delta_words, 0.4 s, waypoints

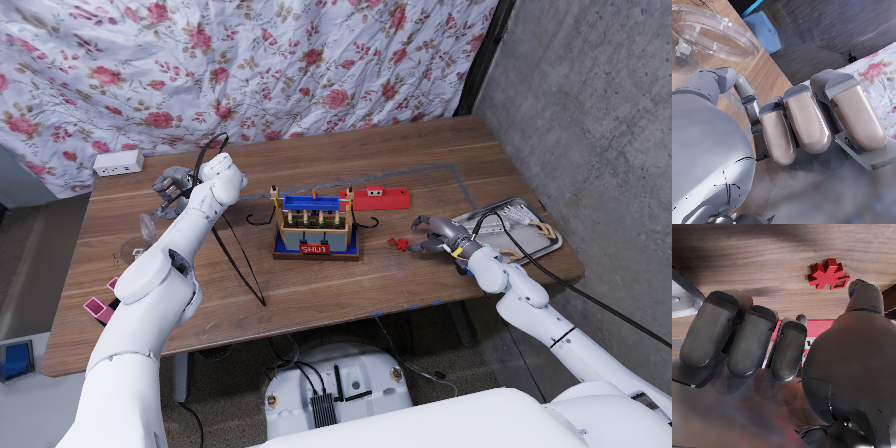R 227 824 510, -50 85 17, -33 0 -95, 56, tips -51 -123 239, -52 -191 244, -20 -140 138, -1 -142 133, 16 -150 128. L -484 749 539, -73 29 -62, -64 0 76, 0, tips -75 157 207, -76 168 212, -43 153 124, -25 150 119, -9 162 112. Camera 878, 0 83 57, 100 0 0

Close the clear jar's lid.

R right 0 open 2t500500500i500501500m500500500r500500500 L right 3 down 13 near 5 tipnear 1 tipleft 1t500500500i500500500
